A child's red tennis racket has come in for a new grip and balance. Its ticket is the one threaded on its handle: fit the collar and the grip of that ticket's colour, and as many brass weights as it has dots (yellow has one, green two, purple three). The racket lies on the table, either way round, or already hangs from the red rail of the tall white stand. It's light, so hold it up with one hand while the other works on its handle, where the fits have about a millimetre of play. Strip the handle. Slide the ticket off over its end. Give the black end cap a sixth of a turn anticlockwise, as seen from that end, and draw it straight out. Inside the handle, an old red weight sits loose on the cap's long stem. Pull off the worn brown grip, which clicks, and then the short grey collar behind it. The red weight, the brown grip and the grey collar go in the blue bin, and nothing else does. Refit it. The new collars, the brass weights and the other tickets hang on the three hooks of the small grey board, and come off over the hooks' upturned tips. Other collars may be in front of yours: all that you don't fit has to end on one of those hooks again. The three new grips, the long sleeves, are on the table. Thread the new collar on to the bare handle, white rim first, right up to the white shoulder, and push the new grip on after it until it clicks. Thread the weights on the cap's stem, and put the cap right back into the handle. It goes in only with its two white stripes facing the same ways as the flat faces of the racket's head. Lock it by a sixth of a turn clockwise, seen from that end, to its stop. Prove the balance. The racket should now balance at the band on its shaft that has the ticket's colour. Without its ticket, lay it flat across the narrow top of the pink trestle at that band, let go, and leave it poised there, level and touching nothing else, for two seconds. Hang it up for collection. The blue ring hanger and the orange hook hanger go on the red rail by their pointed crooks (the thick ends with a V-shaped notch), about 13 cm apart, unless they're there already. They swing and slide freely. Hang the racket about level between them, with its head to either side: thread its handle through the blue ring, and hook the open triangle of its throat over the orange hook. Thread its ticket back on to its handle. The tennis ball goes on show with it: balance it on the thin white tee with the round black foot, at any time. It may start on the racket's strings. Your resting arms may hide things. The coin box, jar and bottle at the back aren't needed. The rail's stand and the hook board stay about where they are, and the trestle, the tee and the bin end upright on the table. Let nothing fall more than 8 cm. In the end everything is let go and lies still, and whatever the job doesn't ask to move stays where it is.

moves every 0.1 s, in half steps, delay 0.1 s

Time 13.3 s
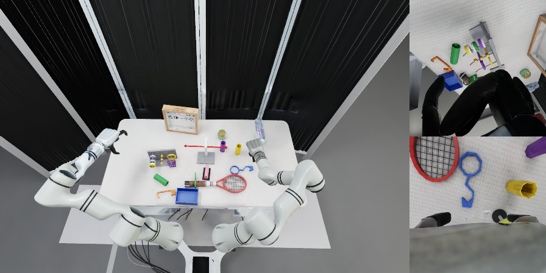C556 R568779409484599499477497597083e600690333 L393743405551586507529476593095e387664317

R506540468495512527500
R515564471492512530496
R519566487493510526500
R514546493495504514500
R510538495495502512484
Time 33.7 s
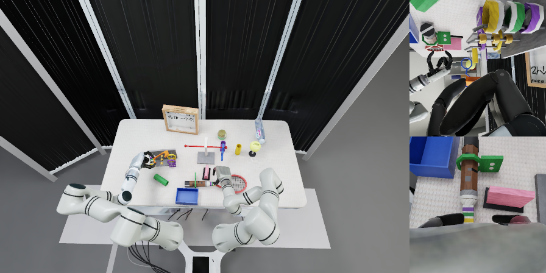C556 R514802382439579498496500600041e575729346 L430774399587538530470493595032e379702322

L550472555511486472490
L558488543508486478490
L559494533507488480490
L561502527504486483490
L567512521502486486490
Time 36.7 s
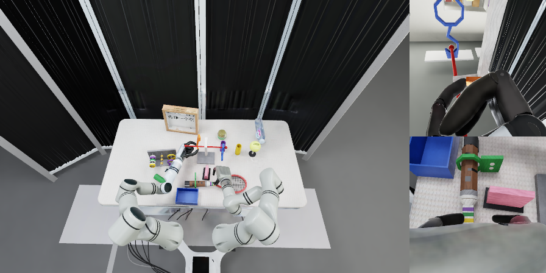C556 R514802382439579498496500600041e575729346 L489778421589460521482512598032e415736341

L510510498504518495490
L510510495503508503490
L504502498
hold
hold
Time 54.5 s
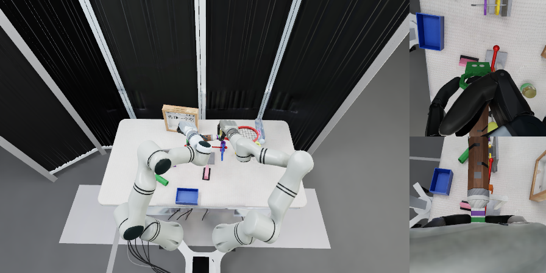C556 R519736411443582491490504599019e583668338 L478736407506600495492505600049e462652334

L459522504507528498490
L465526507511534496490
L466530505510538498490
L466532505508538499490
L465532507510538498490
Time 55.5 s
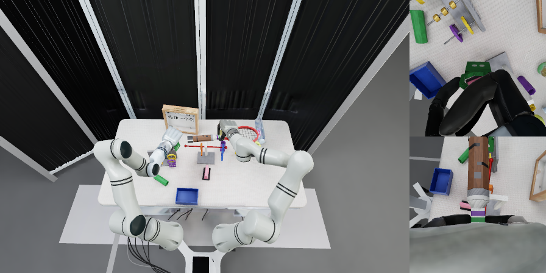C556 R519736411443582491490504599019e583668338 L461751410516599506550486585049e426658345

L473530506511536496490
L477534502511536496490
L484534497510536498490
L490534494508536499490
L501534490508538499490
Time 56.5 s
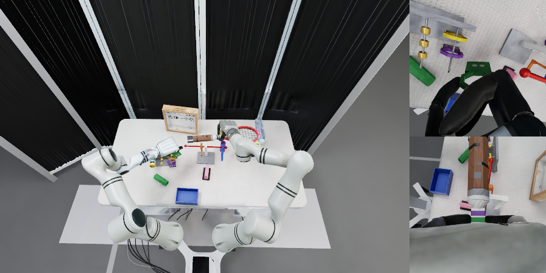C556 R519736411443582491490504599019e583668338 L459767406524597506591476534049e407682350

L545518470500524506490
L545516473502522504490
L553520467500526506490
L556520464500526506490
L554518465502524507490
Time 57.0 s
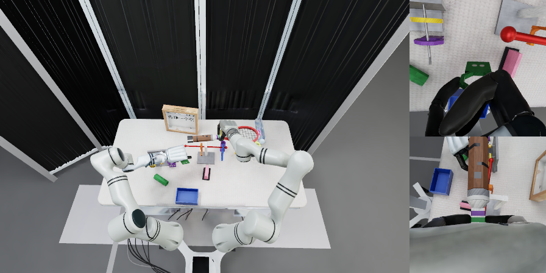C556 R519736411443582491490504599019e583668338 L471773398520598502597480511049e412686354

L556522464501526508490
L553520464499526507490
L552520465499526507490
L556522464501526508490
L553520464502524507490
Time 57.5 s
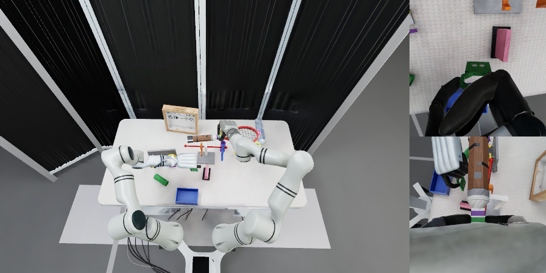C556 R519736411443582491490504599019e583668338 L485778389513599498599487490049e421687357

L553520464500526506490
L558520463502528507490
L554518465502526507490
L553520464499524507490
L557522462501526508490
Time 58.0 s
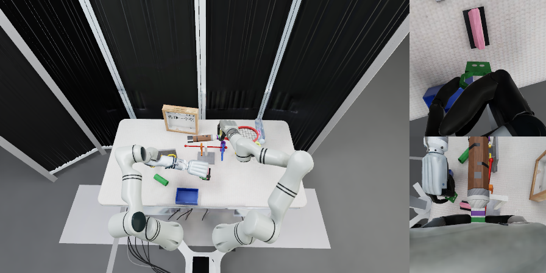C556 R519736411443582491490504599019e583668338 L498783380506600497594493468049e433690359

L554520462502526507490
L550518464500524506490
L546518469500522506490
L542514470500520506490
L534512476499516504490
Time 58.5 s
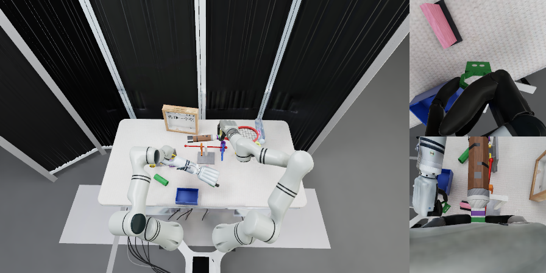C556 R519736411443582491490504599019e583668338 L510788372499600497586499449049e445693360

L522508484500510503490
L512514489502506501490
L508518494500506500490
L508518494
L505514494
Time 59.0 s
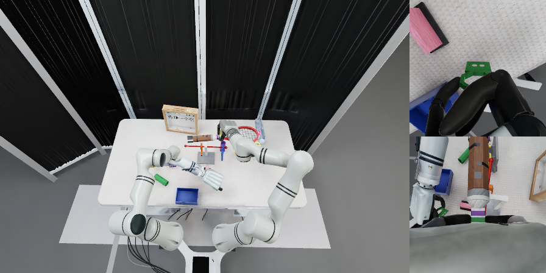C556 R519736411443582491490504599019e583668338 L514792369497600497582501443049e450697359

L505514494499502502490
L507514495
L505514494502504501490
L504510495
L501504498
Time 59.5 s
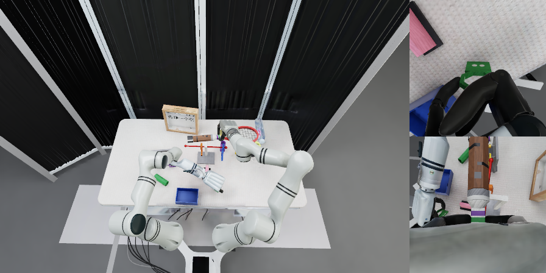C556 R519736411443582491490504599019e583668338 L515795368497600497581501442049e451700359

hold
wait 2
L500506500
L500512500497500500490
L498516499
L500514497
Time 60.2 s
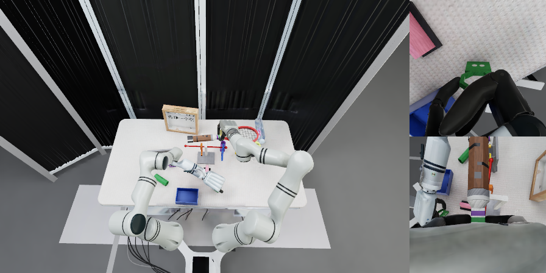C556 R519736411443582491490504599019e583668338 L516797368496600497581501442049e451702358

L500506497497500500530
L500502497497500500530
L500500497500500500520
L500500497500500500506
hold
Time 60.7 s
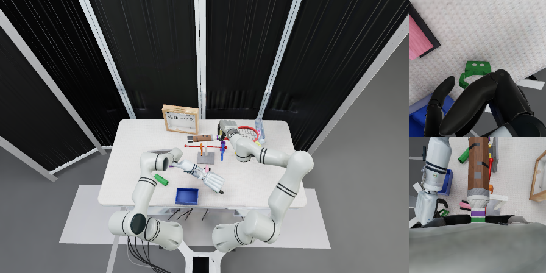C556 R519736411443582491490504599019e583667338 L515798368496600496581501442068e451703358

hold
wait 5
R496492499499488489490 L495474493
R491482498501478477490 L491448486
R483474498501476477490 L494432492
R484476497498476477490 L494428498
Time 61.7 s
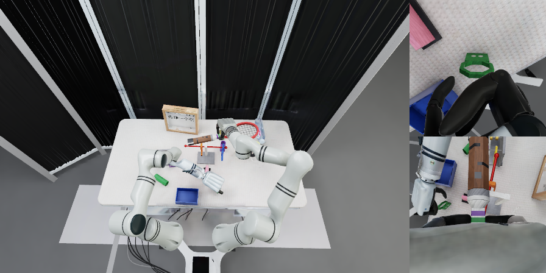C556 R518734411455588486480505598019e581665337 L514791365496600496581501441068e451696359

R489486498499486489490 L497454500
R490488496499488492490 L490456499505496504500
R493488496500484484490 L480444493508490507500
R489482498501484487490 L483436498509490505500
R489484498499484486490 L480438499509488508500
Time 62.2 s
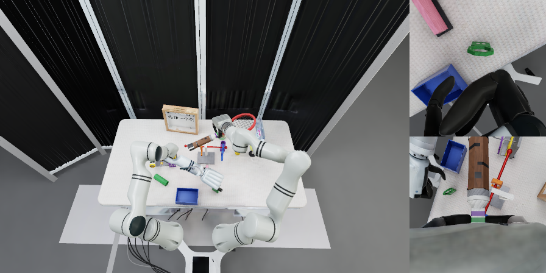C556 R516730411472594480466509593019e578662337 L512777364494600498583504445068e448678356

R491484498499484483490 L476434497511486509500
R487486497499484486490 L474436496511486509500
R486486495499484486490 L474436499513486509500
R488484495500482484490 L476432500513486509500
R487486497499484486490 L477434502512486508500
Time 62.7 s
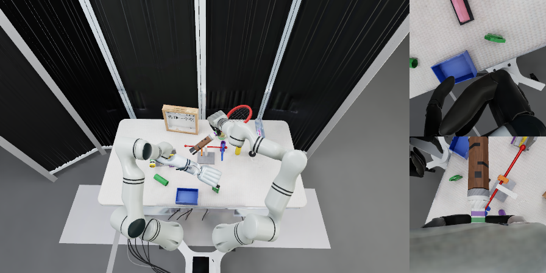C556 R515726411490597477454516587019e575660337 L506761362486599506588515456068e444657345

R487488497498484485490 L479434508513484509500
R487486494499482483490 L480432514513482509500
R487486494499484486490 L484432518515484508500
R487486497499482486490 L489440530514484505500
R487486497499482483490 L496444544514484505500
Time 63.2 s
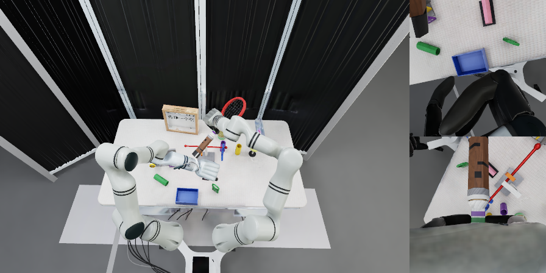C556 R513722410509597477444524579019e571660339 L502744365478597513592525471068e440642328

R487486494499484486490 L497452546514484505500
R487488494499486486490 L500460543513488503481
R490492496499488489490 L500470537509490502481
R490494496499490492490 L501478533509492502492
R493494496498492493490 L500484524507494501500
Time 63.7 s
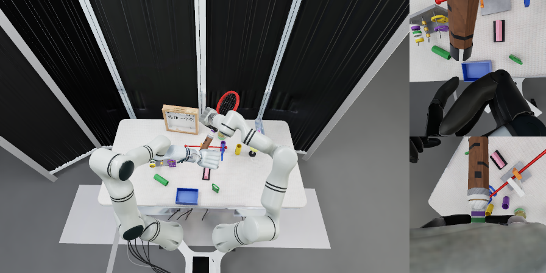C556 R512718410525595480437532571019e567661341 L502733374473595518594530485054e440638321

R493494496500492494490 L500486521504494501500
R493496496500494494490 L499488520504494501500
R494498498498496496490 L500492516
R494494498499490492490 L499496507
R493490496501486487490 L497500503
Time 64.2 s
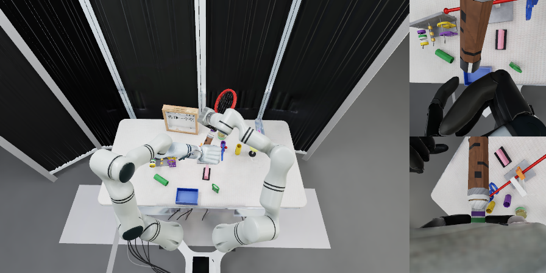C556 R511717410532593481435536567019e564661342 L502730378472594521595530490054e440638319

R488488495501484487490
R490492496499488489490
R493498496498496496490
R494500498
hold
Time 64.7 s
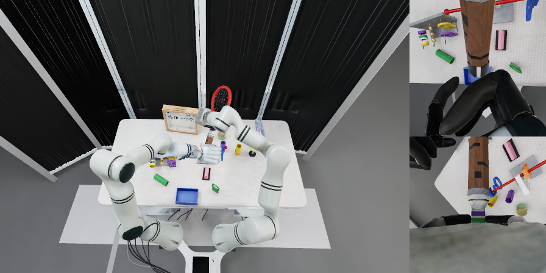C556 R510715410541590484433541562019e561661343 L502730378472594521595530490054e440638319

hold
hold
hold
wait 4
L498512509502498501500
L497522516
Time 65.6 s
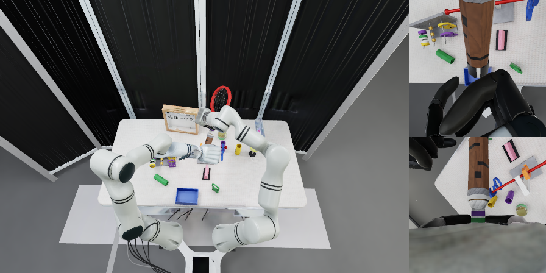C556 R510715409541590484433541562019e561661343 L502731379472593521595531490054e441638320

L498524514502496501500
L501518511
L499514507
L498512509
L498510509
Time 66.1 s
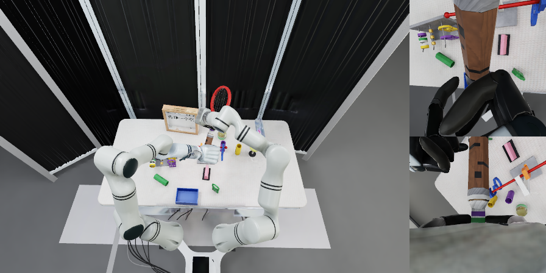C556 R510715409541590484433541562019e561661343 L501736382470593522594532492054e441640324

L501510508
L501510508
L500506506
L502500501500498500460
L504496501500500500460
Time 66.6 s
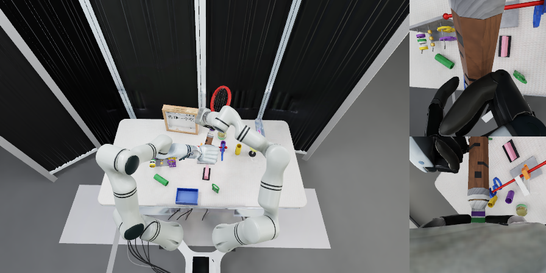C556 R510715409541590484433541562019e561661343 L500738383470593522594532492043e441641326

L504498501500500500472
L503498500501500498472
L503498500501500498472
hold
hold
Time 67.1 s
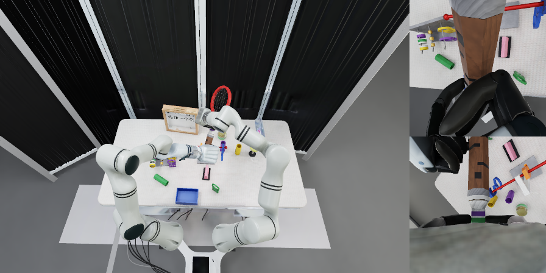C556 R510715409541590484433541562019e561661343 L500738384470593522594532493033e441641327

hold
hold
R500500500500498503490 L500498500496510489490
R500500500502496504490 L499498502492520479490
R502500501503496505490 L499498502488522474490
R503502500502496507490 L499500502491524474490
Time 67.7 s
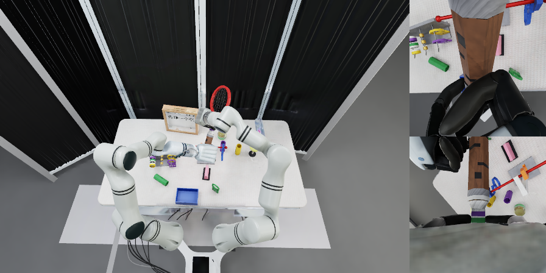C556 R509714410540591486431540561019e563661342 L500738384481596520596523483033e438644331

R503502500500496506490 L498500499491524474490
R504502498502494504490 L498500499488522474490
R503502497502494504490 L500502500488524474490
R504504498500496506490 L500502500491524474490
R504504498500496506490 L498502499491522474490
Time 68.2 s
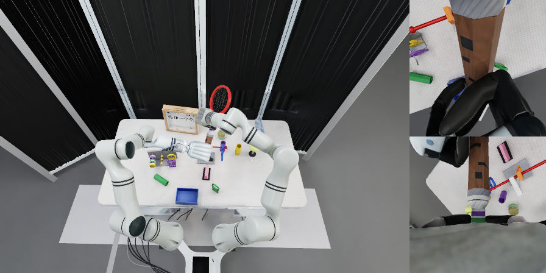C556 R509714410535593490426534558019e567662341 L500738384507599513592498462033e431656344

R504504498502496504490 L498502499488522474490
R504504498500496503490 L500502500488524474490
R505504497500496503490 L500502500491524474490
R505504497 L501502498495514485490
R505504497 L501504498498504496490
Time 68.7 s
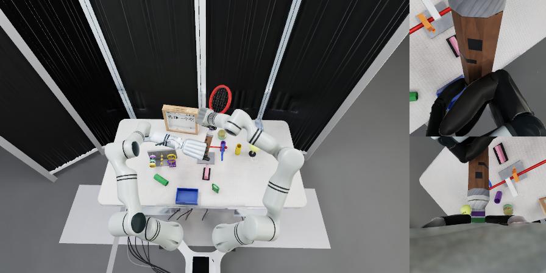C556 R509714410532595492423530556019e571662341 L499738384530595501580475446033e428675355

R504502498
R504502498
R504502498
hold
hold
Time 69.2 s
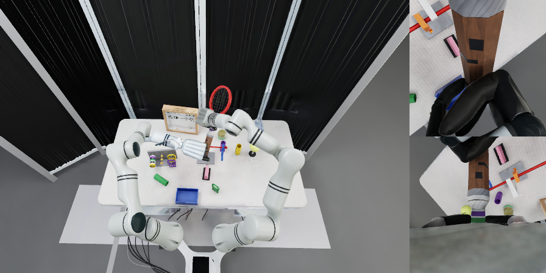C556 R509714409532595492423531556019e572662341 L500738384531595500579474445033e428677356

hold
L500504497
L498508493
L498508493
L497510492
L494512489
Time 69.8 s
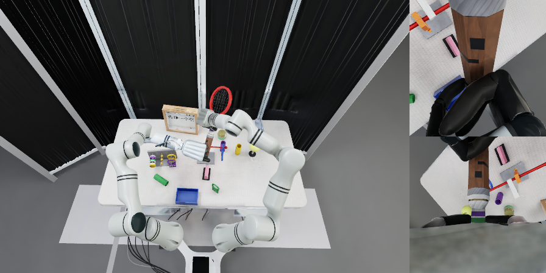C556 R510715409532594492423531556019e572662340 L500739383532595501579474445033e428677356

L492510491
L494510492
L494512489
L494512489
L495510490
